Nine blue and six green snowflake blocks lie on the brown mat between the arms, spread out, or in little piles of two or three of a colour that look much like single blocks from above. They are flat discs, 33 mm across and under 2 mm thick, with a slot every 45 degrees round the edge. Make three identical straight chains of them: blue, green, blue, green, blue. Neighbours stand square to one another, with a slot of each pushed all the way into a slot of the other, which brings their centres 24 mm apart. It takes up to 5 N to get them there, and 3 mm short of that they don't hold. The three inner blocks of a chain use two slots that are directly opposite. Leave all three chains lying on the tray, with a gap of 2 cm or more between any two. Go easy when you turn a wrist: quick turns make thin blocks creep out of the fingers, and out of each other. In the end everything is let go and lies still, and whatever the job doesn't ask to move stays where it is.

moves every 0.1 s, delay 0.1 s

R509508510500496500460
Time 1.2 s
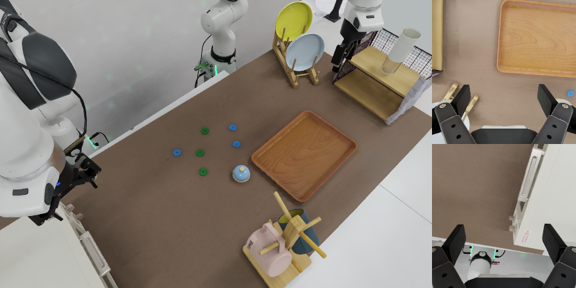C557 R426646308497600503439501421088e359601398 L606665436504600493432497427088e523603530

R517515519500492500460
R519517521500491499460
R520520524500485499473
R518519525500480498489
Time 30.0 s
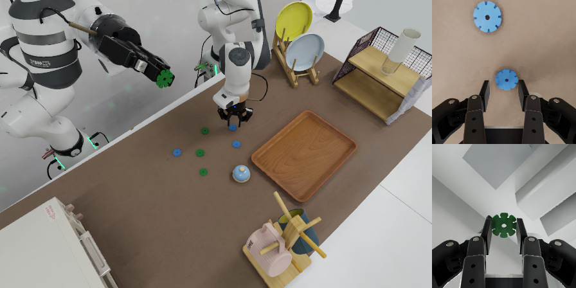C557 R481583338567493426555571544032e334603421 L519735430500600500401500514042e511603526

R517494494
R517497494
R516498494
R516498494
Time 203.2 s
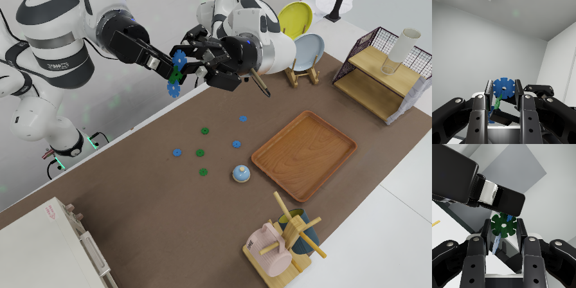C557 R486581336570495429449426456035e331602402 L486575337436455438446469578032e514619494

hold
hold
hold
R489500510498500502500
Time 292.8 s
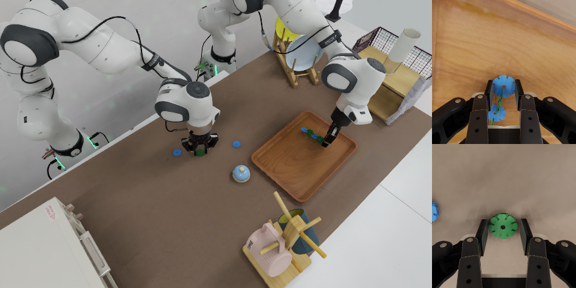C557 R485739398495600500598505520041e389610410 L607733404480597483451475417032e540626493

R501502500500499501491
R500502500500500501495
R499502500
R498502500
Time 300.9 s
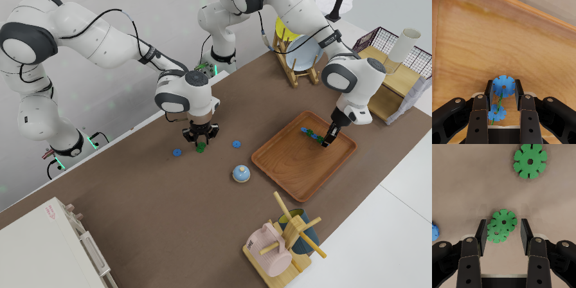C557 R486736407498600500598502520042e386608411 L607733404480597483451475417032e540626493

hold
hold
hold
hold
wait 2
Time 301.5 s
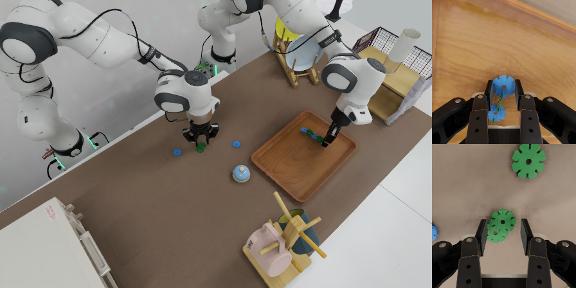C557 R487736407499600500598501520042e386608411 L607733404480597483451475417032e540626493

R500500500500508500500
R500501500500515500500
R500501500500522500500
R500502500500524500500
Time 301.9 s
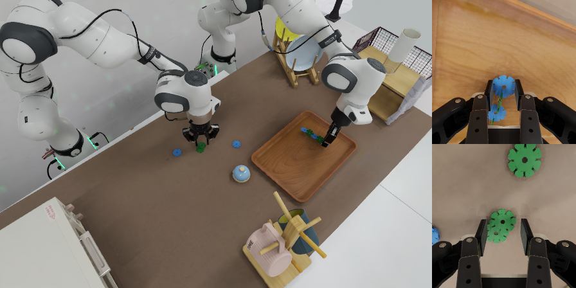C557 R486736407499600500599501512042e386608411 L607733404480597483451475417032e540626493

R500502500500526500500
R500502500500526500500
R500502500500526500500
R501503501500526500500
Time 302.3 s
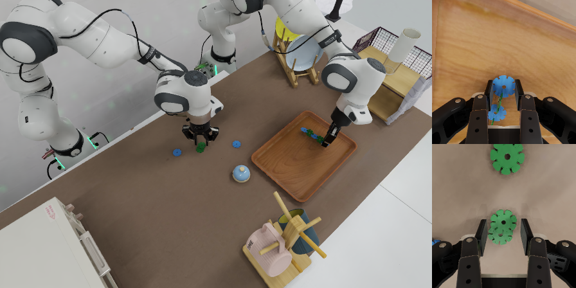C557 R486737407499600500599501486042e386608411 L607733404480597483451475417032e540626493

R501503501500526500500
R501503501500527500500
R501503500500522500500
R501503500501517500500
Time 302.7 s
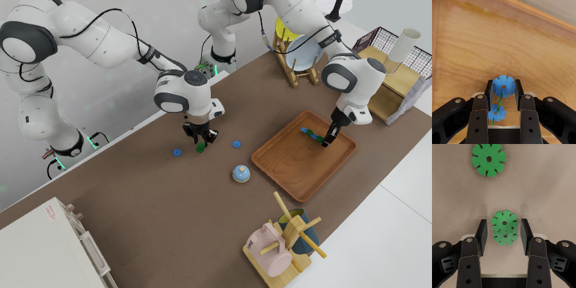C557 R486737407500600500592500461042e386608412 L607733404480597483451475417032e540626493

R502503500501510500500
R502503500501506500500
R502503501501504500500
R502503501
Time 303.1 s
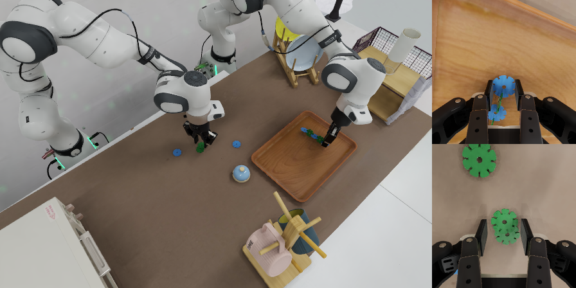C557 R486737406500600500588500452042e386608412 L607733404480597483451475417032e540626493

R502503502
R502502502
R502502502
R502502502
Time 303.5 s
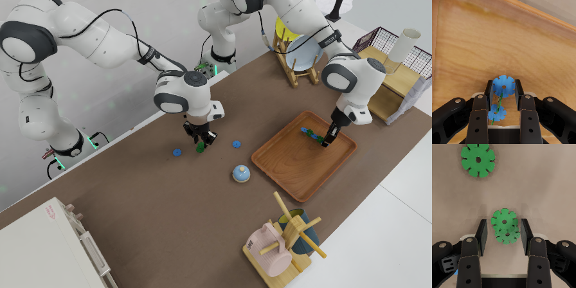C557 R486737406500600500587500450042e386608412 L607733404480597483451475417032e540626493

R502502502
R502502502
R502502501
R502502501
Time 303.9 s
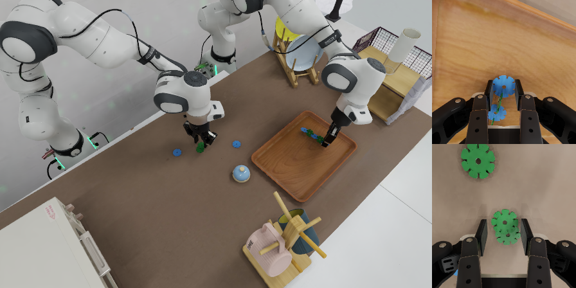C557 R486737407500600501586500450042e386608412 L607733404480597483451475417032e540626493

R502502500
R502502500
R502503499
R503504499
R503505499
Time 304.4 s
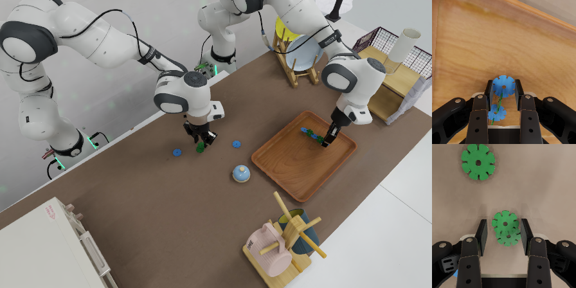C557 R486737407500600501586501449042e386608412 L607733404480597483451475417032e540626493

R503505499
R503504499
R503504499
R503503500
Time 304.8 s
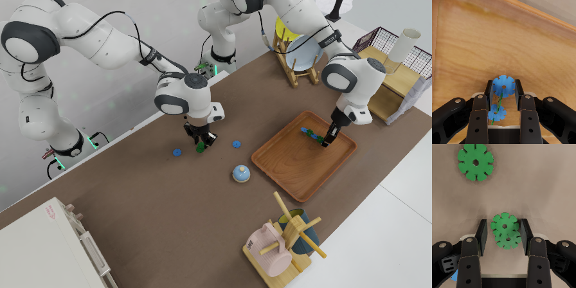C557 R486739407500600501586501449042e387609412 L607733404480597483451475417032e540626493

R503502500
R503501500
R503502500
R503502500
R503503500
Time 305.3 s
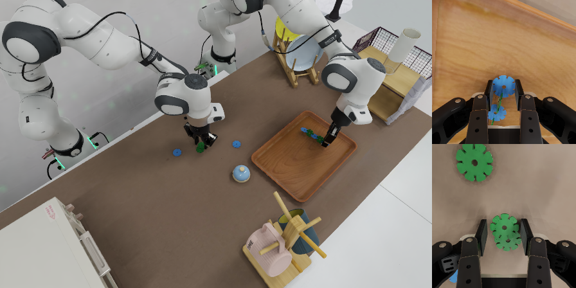C557 R486740407500600501586501449042e388609412 L607733404480597483451475417032e540626493

R503503500
R503503500
R502503499
R502503499
R502503499
R502503499
R502503499
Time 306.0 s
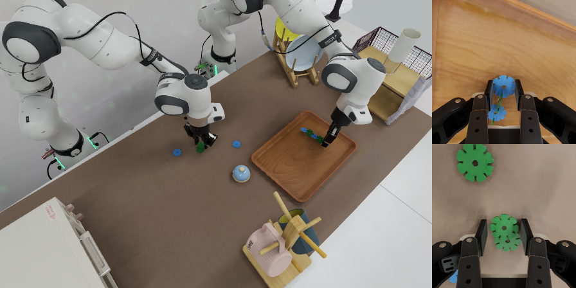C557 R486740407500600501586501449042e388609412 L607733404480597483451475417032e540626493

R502503499
R501503499
R500503499
R499503499
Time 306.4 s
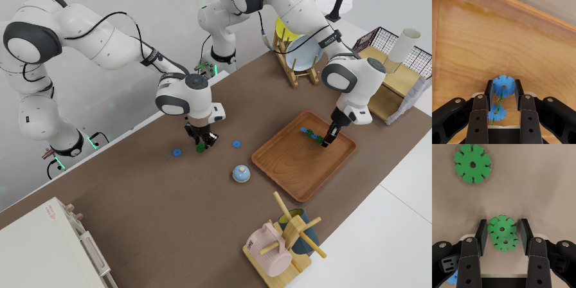C557 R487740407500600501586500450042e388609412 L607733404480597483451475417032e540626493

R499503499
R499503499
R499503499500500501495
R499502499500500501495
R499502499500500501491
R498503499499500501495
R498503499
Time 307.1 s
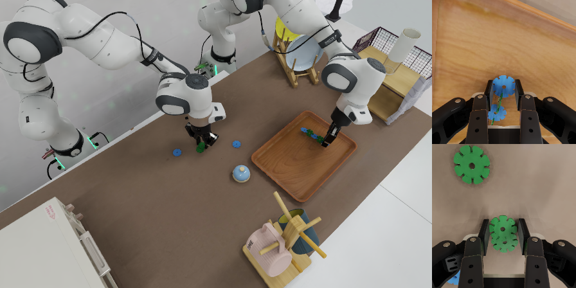C557 R487739407500600501586500450035e388609412 L607733404480597483451475417032e540626493

R497502499
R497502499
R497502499
R497502499
R497502499
R497502499
R497502499
R497502499
R497502499
R497502499
R497502499
R497502499
R497502499
R497502499
R497494499499500501493
R497486499499500501493
R497483499499500501494
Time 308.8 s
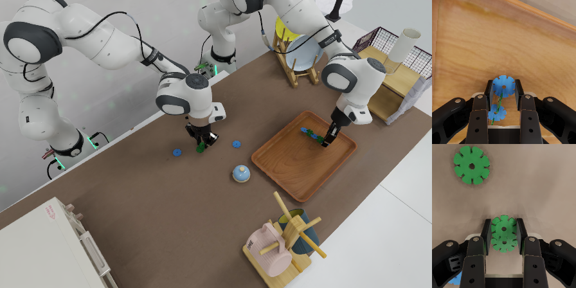C557 R487739407500600501586500450032e388609412 L607733404480597483451475417032e540626493

R497480499
R497481500
R497481501
R499483505
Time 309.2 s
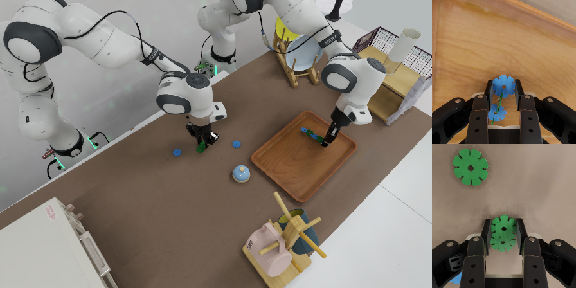C557 R488738407500600501586500450032e388609413 L607733404480597483451475417032e540626493

R500485510
R501487512
R501490512
R501492510
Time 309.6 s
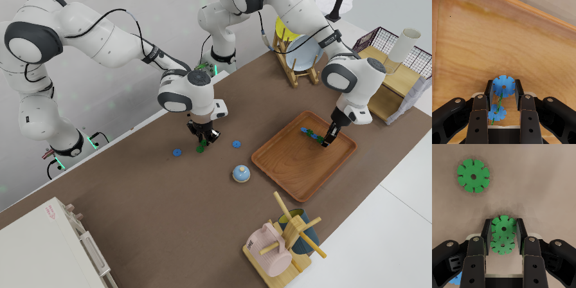C557 R489738409501600502587500451032e389610413 L607733404480597483451475417032e540626493

R501494508
R501495507
R500493505
R500493504
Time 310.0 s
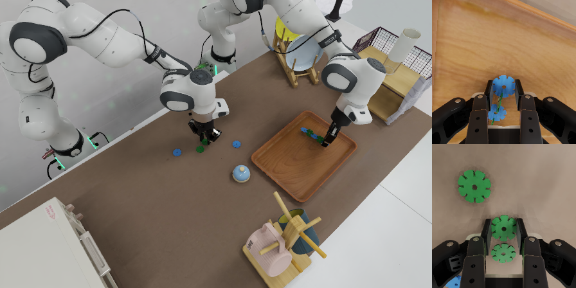C557 R490739411500600501587501451032e390610414 L607733404480597483451475417032e540626493

R498493503
R498493503
R498493503
R498493503
R498493503
R498493503
R497493503
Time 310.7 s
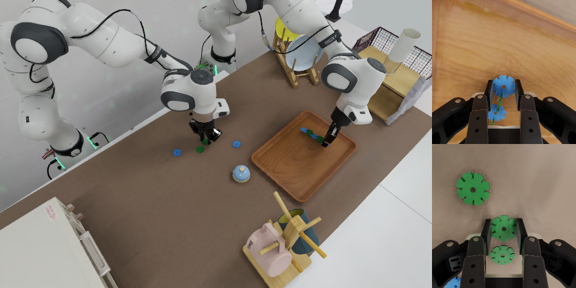C557 R490739412500600501587501451032e391611414 L607733404480597483451475417032e540626493

R497493502
R498494500
R498494498
R498495496
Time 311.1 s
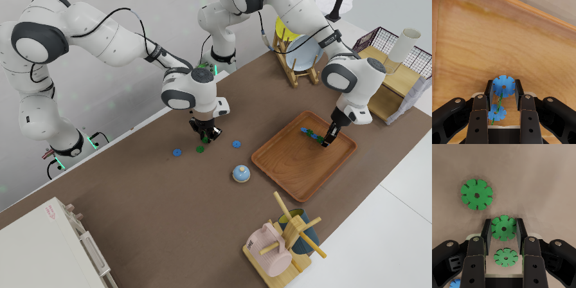C557 R490739413499600501586501449032e390611414 L607733404480597483451475417032e540626493

R497495496
R497496497
R497496498
R497496499
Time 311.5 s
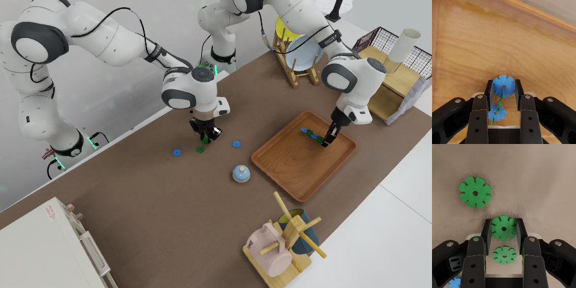C557 R490739413499600500586501450032e390611414 L607733404480597483451475417032e540626493

R497497500
R497498500
R497500500
R497501500
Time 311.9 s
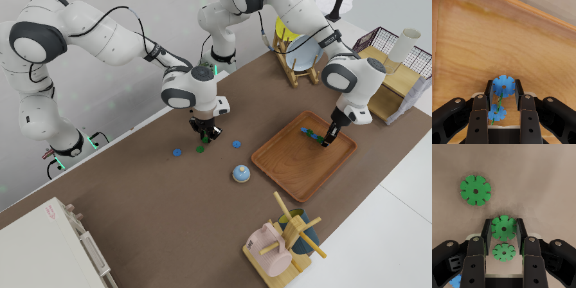C557 R490737412499600500586501450032e390610414 L607733404480597483451475417032e540626493

R497502500
R497502500
hold
hold
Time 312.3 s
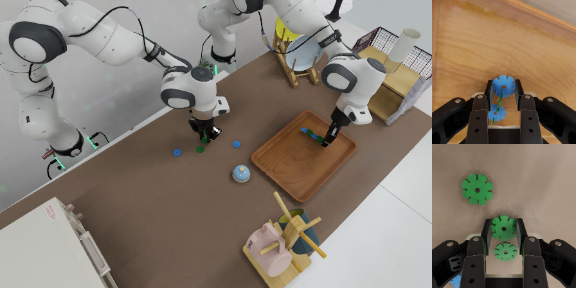C557 R490738412499600500586501450032e390610414 L607733404480597483451475417032e540626493

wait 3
R502500500
R502501500
R502502500
R501504500
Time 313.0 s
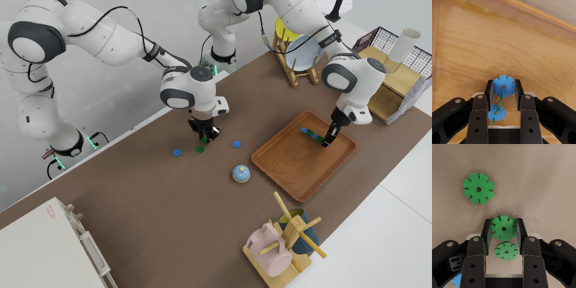C557 R489738412499600501586501450032e389610414 L607733404480597483451475417032e540626493

R501505500
R501506500
R502506500
R502506500
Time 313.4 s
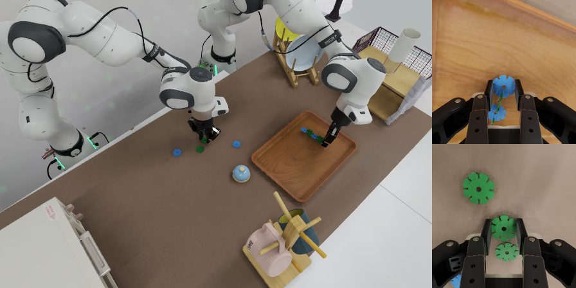C557 R489738412500600500586501450032e389610414 L607733404480597483451475417032e540626493

R502506500
R503506500
R503506501500500500514
R503506501500500500510
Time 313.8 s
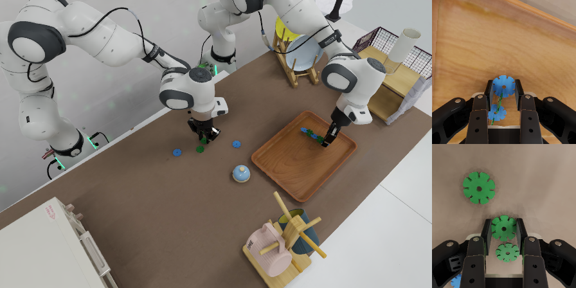C557 R489739412500600500586500450032e389610414 L607733404480597483451475417032e540626493

R503506501500500500510
R503506501
R503506501
R504506501
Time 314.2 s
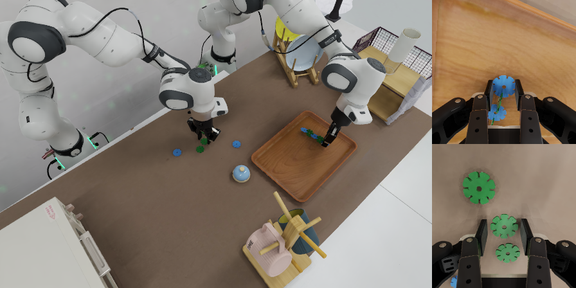C557 R489739412500600500586500450042e389610414 L607733404480597483451475417032e540626493

R504506501
R503505500
R503504500
R503502500
R503502500
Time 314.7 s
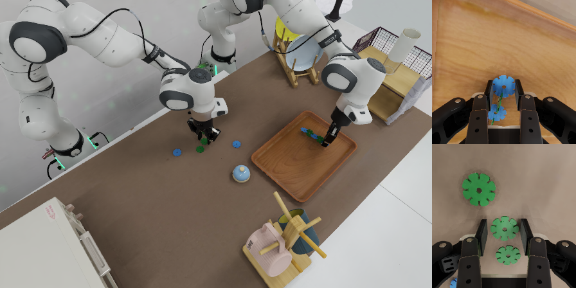C557 R489740412500600500587500450042e390610414 L607733404480597483451475417032e540626493

R503502500
R503502500
R503502500
R503502500
R502502500
R501502500
R500502500
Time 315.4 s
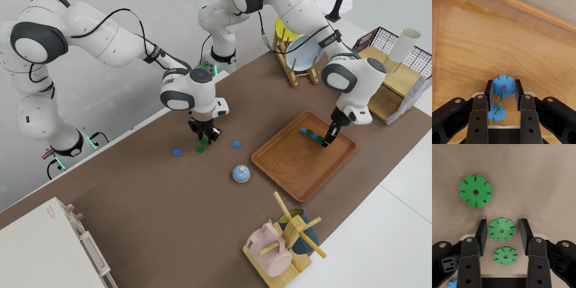C557 R490740412500600500587500450042e390611414 L607733404480597483451475417032e540626493

R499502500
R499502500
R498502500
R498502500
R498502500
R498502500
R498498500
R498493500
R497494498
R496494496
R496494496
R495495497
R495495498
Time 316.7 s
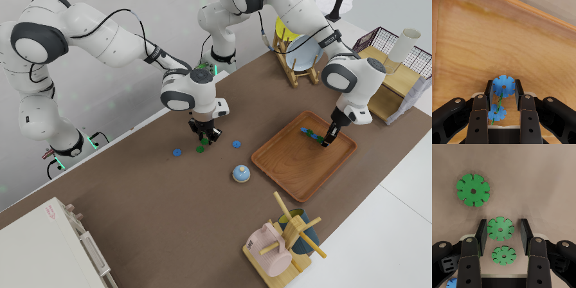C557 R490740412500600500586500449042e390611414 L607733404480597483451475417032e540626493

R495495499
R495495499
R495495499
R495495499
R495495499
R495495499
R496495499
R496495500
R497494500
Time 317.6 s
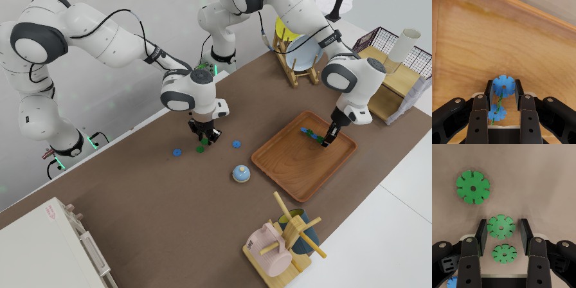C557 R490740411499600500586501449042e390611414 L607733404480597483451475417032e540626493

R498494501
R499495501
R499496501
R498498500
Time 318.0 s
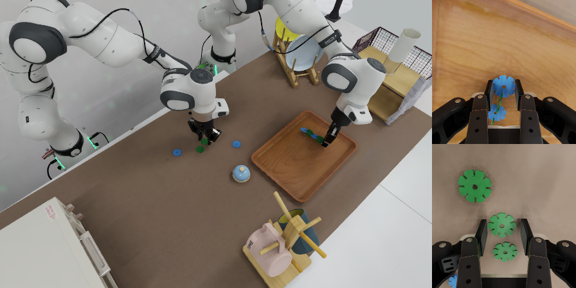C557 R489739411499600500586501449042e390610414 L607733404480597483451475417032e540626493

R498500500
R498501500
hold
hold
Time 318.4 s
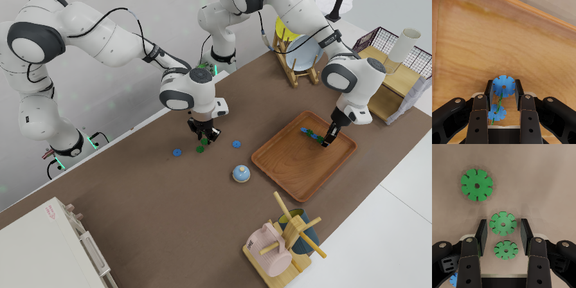C557 R489738411499600501586501449042e389610413 L607733404480597483451475417032e540626493

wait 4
R501501500
R501502501
R501503501
R501504501
R501505501
R501505501
R502505501
R502505501
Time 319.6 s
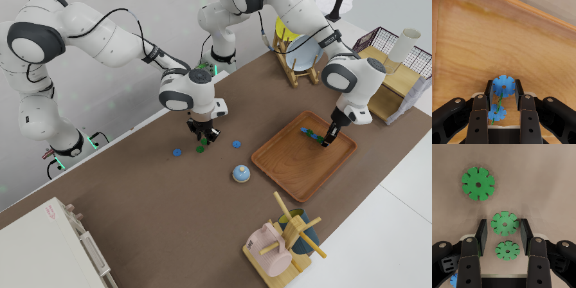C557 R488739411499600501586501450042e389610413 L607733404480597483451475417032e540626493

R502505501
R502504501
R503504501
R503504501
R503504501
R503504501
R502504501
R502504500
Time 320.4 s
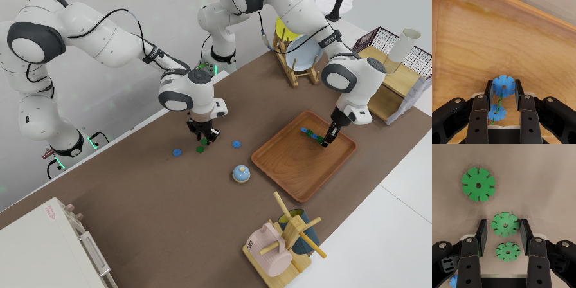C557 R488739411500600501586500450042e389610413 L607733404480597483451475417032e540626493

R502503500
R502503500
R502503500
R502502500
R502502500
R502502500
R502502500
R502502500
R502502500
R502502500
R502502500
R502502500
R502502500500500500495 L500500500500500500517
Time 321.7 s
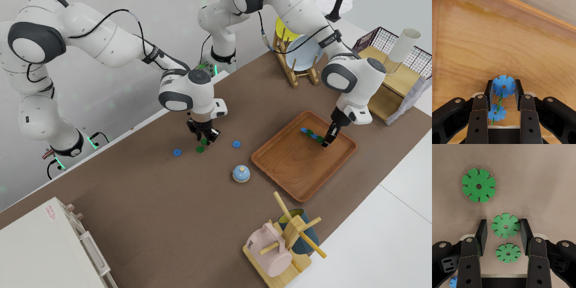C557 R488740412500600501587500450042e389610413 L607733404480597483451475417032e540626493

R502502500500500500495 L500500500500500500517
R502502500500500500491 L500500500500500500517
R501503499500500500495 L501500500500500500509
R501503499
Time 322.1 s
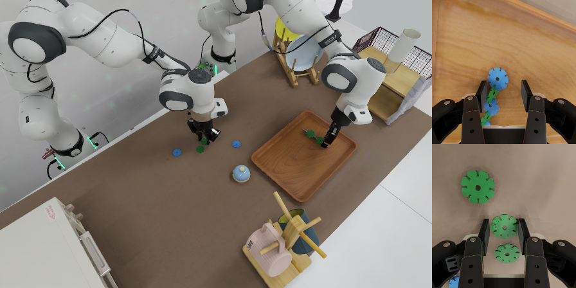C557 R489739412500600501587500450035e389610414 L607733404480597483451475417049e540626493

R500503499
R500503499
R500503499
R500503499
R500503499
R500503499
R500503499
R500503499
R500503499
R500503499
R500503499
R500503499
R500503499
R500503499
R500499499500500501467 L503486502500502499493
R500496499500500501467 L505471505500504498493
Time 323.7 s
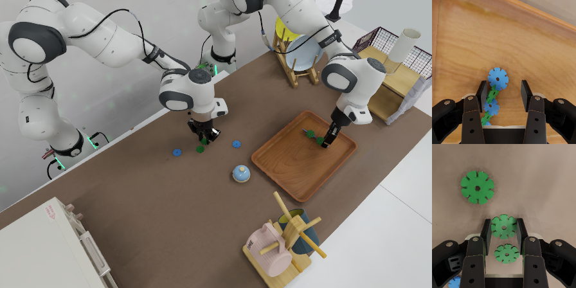C557 R489739412500600501587500450032e390610414 L607733404480597483451475417049e540626494

R500492499500500501468 L506457508501505497494
R499491499 L504463509501505498500
R498470498499498500490 L489456511502509497500
R498449498497495499490 L476452513502513495500
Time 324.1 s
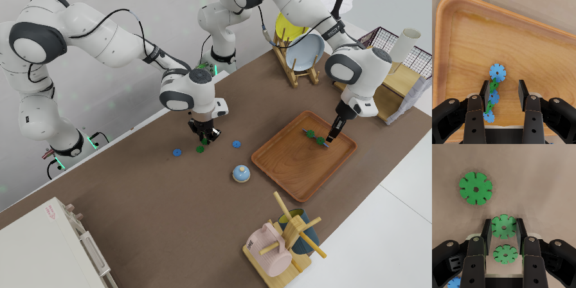C557 R490739412501600500587500450032e389610414 L609723405483597482448476418042e538623497

R496438497495491498490 L462458511503515495500
R492433497494488497490 L450466511502515495500
R487434497493487496490 L445477512502514495500
R484448498495490497490 L456489512502511497500
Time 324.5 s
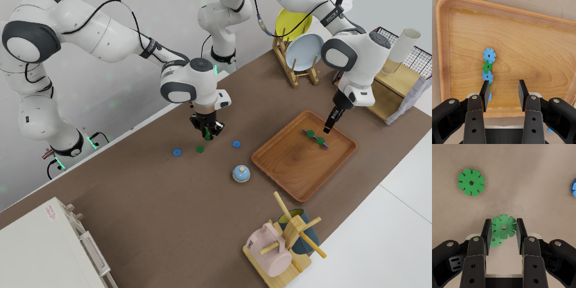C557 R493729411504600495591495458032e386608413 L602710406486598486437480425042e533617502

R482453495494489497490 L457495511502510496500
R481455492493488498490 L457498509502510496500
R479453489492486497490 L452498508502511495500
R478460492494489498490 L461498506501509496500
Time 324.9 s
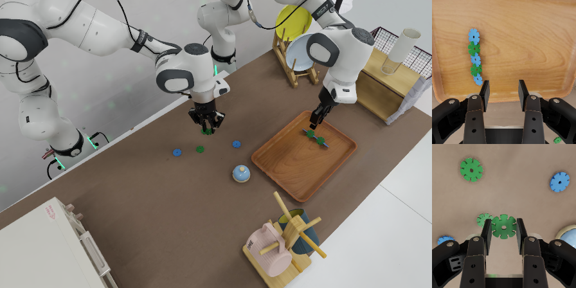C557 R494718409508599488594488469032e380606411 L589708407488599489429484431042e528612508

R476458490494489498490 L459497507501508496500
R475457487493488498490 L458498507501508495500
R475453484491486498490 L453498507502509495500
R475460487493489499490 L461498506501507496500
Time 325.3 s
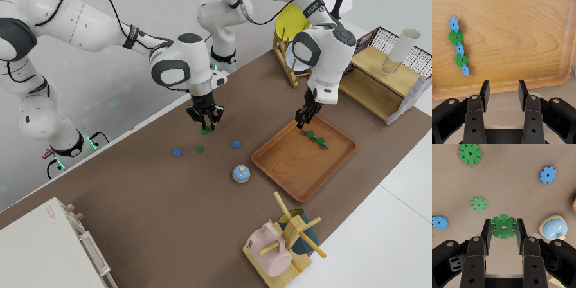C557 R494710407513597482597483481032e375604410 L578707408491599491422487439042e524609512

R475460484493489499490 L459498506501507496500
R475460481492488498490 L459498507501507495500
R475458477490487498490 L454498507502508495500
R474464480493490498490 L462498506502506496500
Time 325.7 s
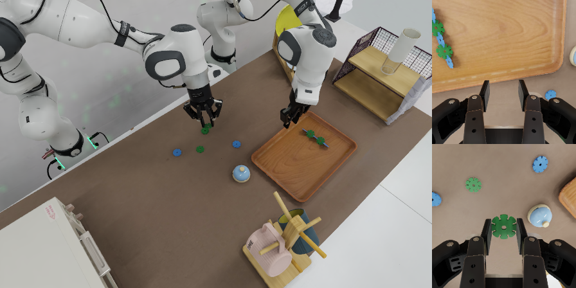C557 R494701403518595476598480494032e369602408 L566706408493600493417491445042e521607516

R473464478492490499490 L461497505501506496500
R473463475491489499490 L461498505501507495500
R473460471489488499490 L455498505502508495500
R474466477492491499490 L464499505501506496500
